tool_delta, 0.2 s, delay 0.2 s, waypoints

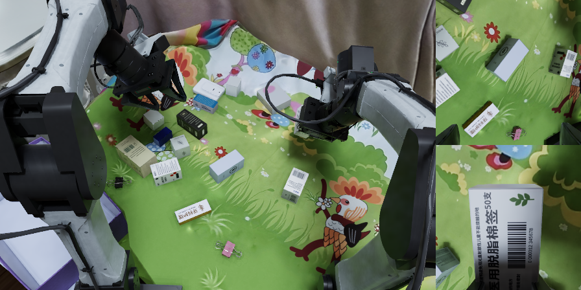R 199 569 468, -26 87 42, 93 33 -12, 26. L -97 463 453, 51 86 8, 86 -50 -13, 65. Camera 698, 0 80 60, 100 0 0

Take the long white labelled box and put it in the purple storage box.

R474449498520495500498 L511519516485496501495
